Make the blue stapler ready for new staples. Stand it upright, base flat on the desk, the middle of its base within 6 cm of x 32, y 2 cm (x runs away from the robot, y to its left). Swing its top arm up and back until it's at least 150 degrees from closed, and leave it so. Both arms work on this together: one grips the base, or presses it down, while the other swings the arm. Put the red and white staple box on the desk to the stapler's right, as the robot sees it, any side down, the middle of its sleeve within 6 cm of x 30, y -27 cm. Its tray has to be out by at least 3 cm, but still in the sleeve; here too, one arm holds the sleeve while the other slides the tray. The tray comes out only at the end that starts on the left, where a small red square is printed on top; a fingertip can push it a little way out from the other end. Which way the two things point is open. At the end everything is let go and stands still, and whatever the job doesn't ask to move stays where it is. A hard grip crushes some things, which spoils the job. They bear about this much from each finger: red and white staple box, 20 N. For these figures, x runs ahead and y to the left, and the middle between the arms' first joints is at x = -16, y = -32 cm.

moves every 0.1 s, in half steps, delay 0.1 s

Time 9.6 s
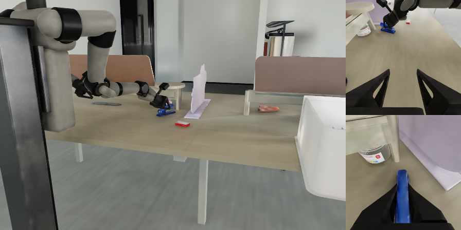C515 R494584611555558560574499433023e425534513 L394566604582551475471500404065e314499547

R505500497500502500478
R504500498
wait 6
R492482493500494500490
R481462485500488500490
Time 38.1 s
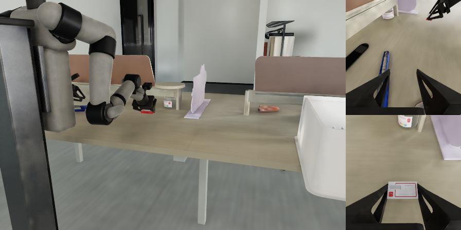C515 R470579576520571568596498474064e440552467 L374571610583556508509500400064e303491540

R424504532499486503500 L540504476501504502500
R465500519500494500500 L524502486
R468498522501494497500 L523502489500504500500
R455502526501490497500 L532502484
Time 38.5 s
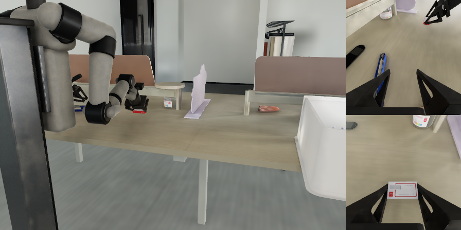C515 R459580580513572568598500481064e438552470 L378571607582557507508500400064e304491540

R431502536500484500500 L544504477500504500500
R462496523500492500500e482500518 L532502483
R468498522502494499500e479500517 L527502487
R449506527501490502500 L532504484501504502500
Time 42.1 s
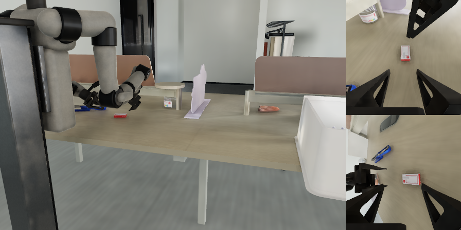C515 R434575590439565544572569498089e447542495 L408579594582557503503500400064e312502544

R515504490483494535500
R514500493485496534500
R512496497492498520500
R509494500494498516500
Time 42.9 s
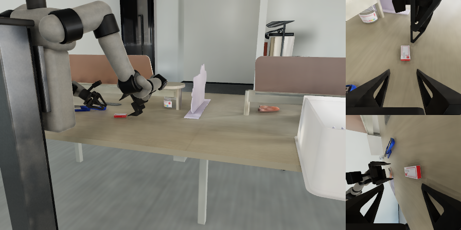C515 R437578587417546532544589487089e463529501 L408579594582557503503500400064e312502544

R511498499494498514500
R506500499495498509500e525458519
R508496503e518474509
R507490505
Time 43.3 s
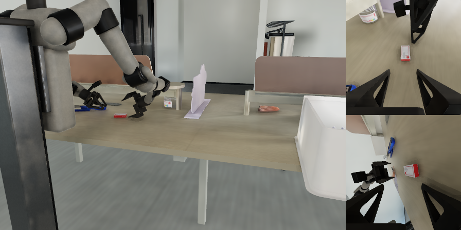C515 R438579586414541531538591484089e467524504 L408579594582557503503500400064e312502544

R502494504
R500494504
R502494504
R502494504
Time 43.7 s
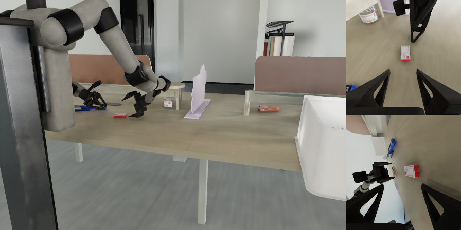C515 R438578587414541531538591485089e468523504 L408579594582557503503500400064e312502544

hold
hold
hold
L519512498
L538522495
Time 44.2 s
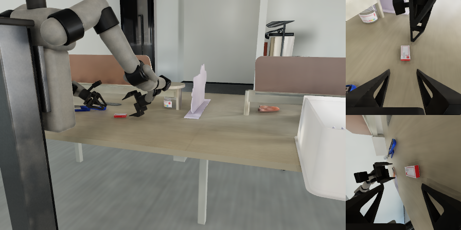C515 R438578587414541531538591485089e468523504 L409580594582557503503501400064e313504544

L556532491499500498495
L556532491499498498495
L537524493498498501494
L531518496498500501494
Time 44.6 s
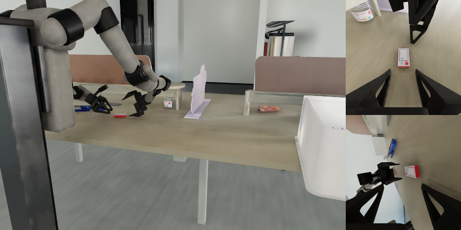C515 R438578587414541531538591485089e468523504 L418586592582557502503500400058e318510545

L527518500500500500495
L530518499
L529512500
L516508501
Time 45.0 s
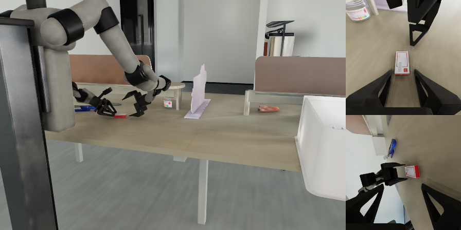C515 R438578587414541531538591485089e468523504 L424589592582557502503500400052e322514545

L510506502
L509508505
L510508502
L507504501500500500495
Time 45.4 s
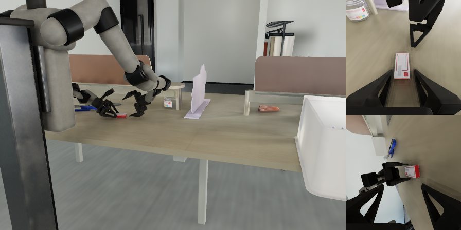C515 R438578587414541531538591485089e468523504 L426590592582557502503500400052e324516545

L501500502501498502495
L497500504501498502494
L498500501500500500494
L500498500500500500494
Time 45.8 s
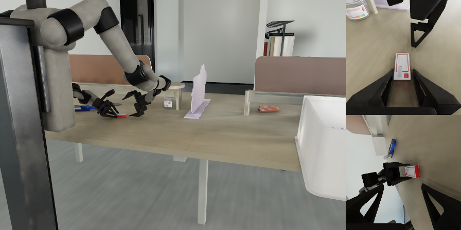C515 R438578587414541531538591485089e468523504 L426591592582557503504500400043e325516545

L498500501500500500494
L498500501500500500494
L500500500500500500494
hold
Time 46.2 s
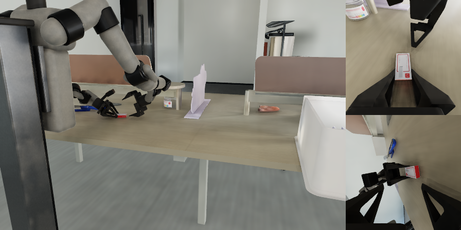C515 R438578587414541531538591485089e468523504 L426591592582557503504500400036e325516545

hold
hold
L499500503500510500500
L499500503500520500500
L496500506500528500500
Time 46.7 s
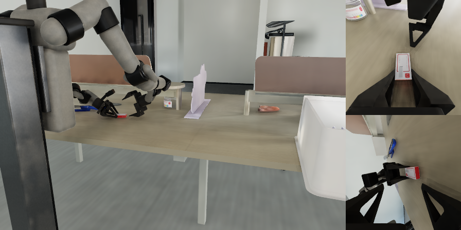C515 R438578587414541531538591485089e468523504 L425591592582557497497500400036e326516546

L498500505500530500500
L496500506501530502500
L498500505501530502500
L500500504500528500500
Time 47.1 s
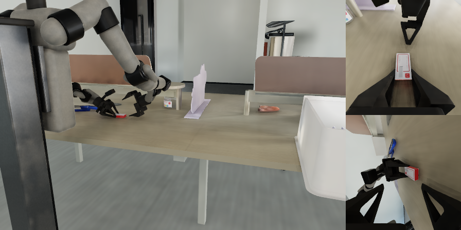C515 R438578587414541531538591485089e468523504 L424591593579558480476499403036e330516548

L502500504500524500500
L503500501500514500500
hold
hold
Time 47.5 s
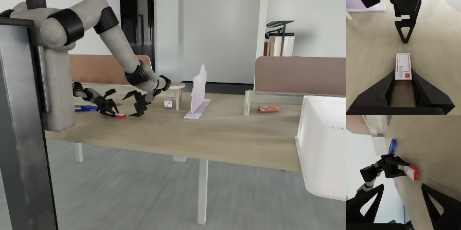C515 R438578587414541531538591485089e468523504 L424591593577558472466499406036e334516549

hold
R495500503
R491502504
R487502506
R487500504e504484509
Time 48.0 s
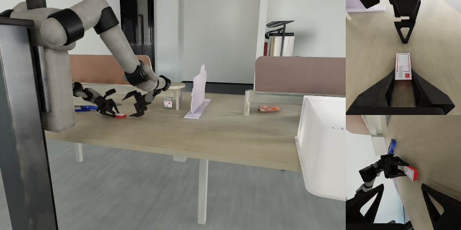C515 R438578588414541531539591485089e468522504 L424591593577557471466499406036e334517549

R488502503500498500500e507480510
R495504503
R502502508
R494502505
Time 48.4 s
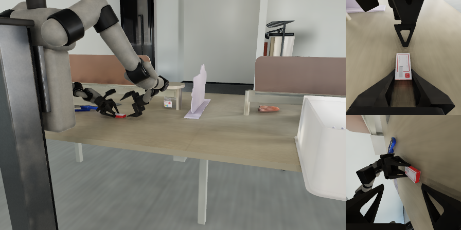C515 R436579588414541530539591486089e468520505 L424591593577557471465499406036e334517550

R492502506e501484511
R489504505e500482513
R489502505
R498500505
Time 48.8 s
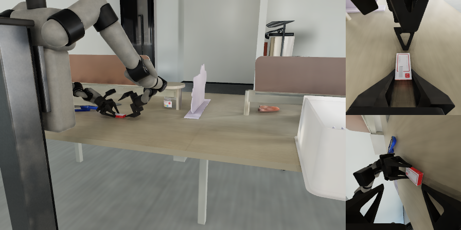C515 R433579589414541530539591486089e468518507 L424591593577557471465499406036e334517550

R493502503500498500500
R489502505e494490512
R486500509
R487498506
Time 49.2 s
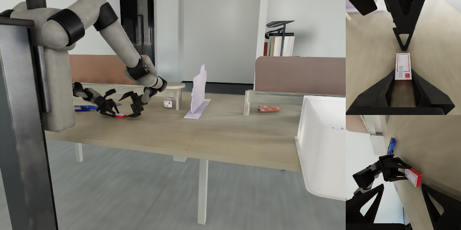C515 R433580590414542529540591486089e468517508 L424591593577557471465499406036e334517550

R487500504
R487500504
R484500503
R487500504e497492508
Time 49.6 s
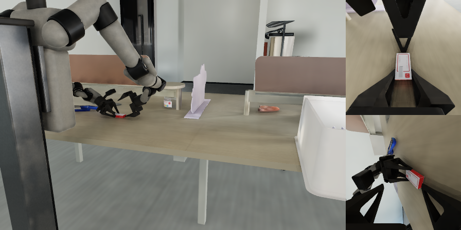C515 R432579591414542529540591486089e467517509 L424591593577557471465499406036e334517550

R486502502e497492508
R486502502
R487498506
R489498505
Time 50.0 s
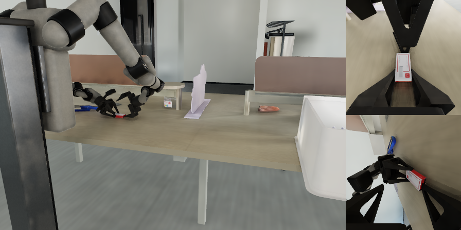C515 R430580591414542529540591486089e467516509 L424591593577558471465499406036e334517550

R486498507
R483498506
R481500507
R485498505
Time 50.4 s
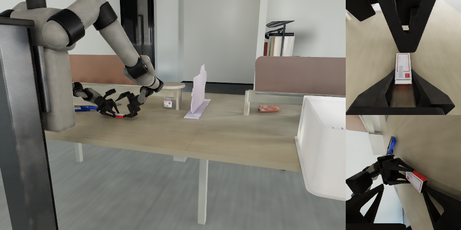C515 R428580591414543529540590486089e466516510 L424591593577558471465499406036e334517550

R483500506
R482502504
R482502504
R487500502e496494506
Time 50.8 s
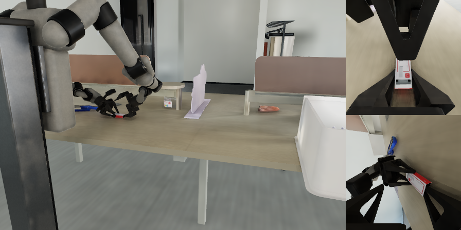C515 R427581592414543529540590486089e466516510 L424591593577558471465499406036e334517550

R489500501e496494506
R493500499
hold
hold
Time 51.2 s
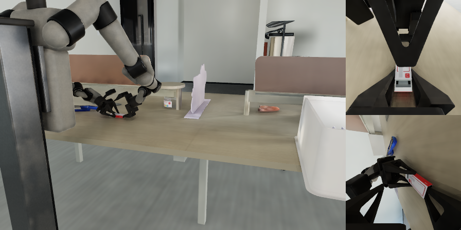C515 R426581592414542530540591486089e465516511 L424591593577558471465499406036e334517550

R496500500
R496500500
R496500500
hold
hold
